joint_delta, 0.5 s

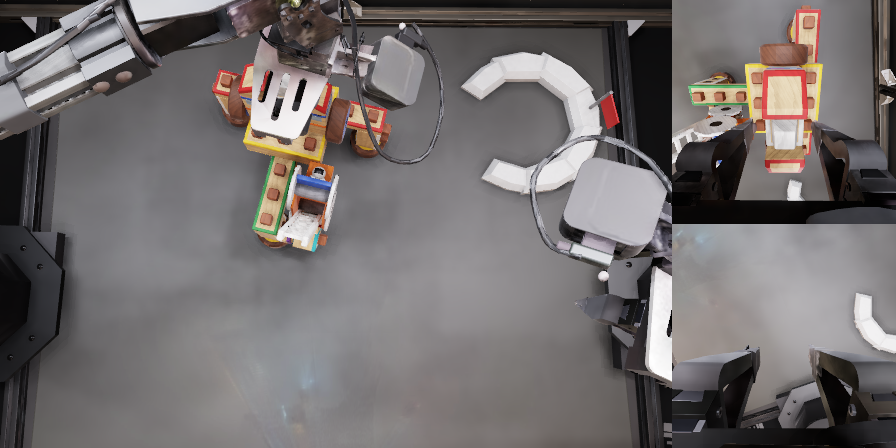R joints -3 -27 18 -2 85 21, 17 -218 287, 2 25 -97, 92 -38 -8, 39. L joints 26 27 -29 1 92 38, 218 42 195, 1 0 -100, 97 -25 1, 55. Camera 3 0 712, 14 0 -99, 0 -100 0

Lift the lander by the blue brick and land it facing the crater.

R500500500500500500499 L500500509500491500497
